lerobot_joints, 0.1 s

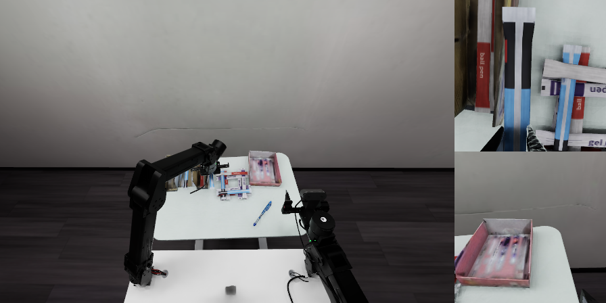R joints 11 1 0 -10 8 8, 239 -286 187, 97 3 -22, 0 -99 -10, 88. L joints -34 118 95 -48 -14 -38, 407 74 115, 30 6 -95, 9 -100 -3, 17. Camera -87 -9 863, 64 0 -77, -4 -100 -3
{"right_j1.pos": 11.0, "right_j2.pos": 0.8, "right_j3.pos": 0.0, "right_j4.pos": -10.0, "right_j5.pos": 8.1, "right_j6.pos": 7.6, "right_grip.pos": 100, "left_j1.pos": -34.0, "left_j2.pos": 117.8, "left_j3.pos": 94.9, "left_j4.pos": -48.5, "left_j5.pos": -14.4, "left_j6.pos": -37.5, "left_grip.pos": 19}

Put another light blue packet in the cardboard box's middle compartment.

{"right_j1.pos": 11.0, "right_j2.pos": 0.8, "right_j3.pos": 0.0, "right_j4.pos": -10.0, "right_j5.pos": 8.1, "right_j6.pos": 7.6, "right_grip.pos": 100, "left_j1.pos": -25.4, "left_j2.pos": 110.6, "left_j3.pos": 87.2, "left_j4.pos": -44.5, "left_j5.pos": -10.7, "left_j6.pos": -27.8, "left_grip.pos": 2}
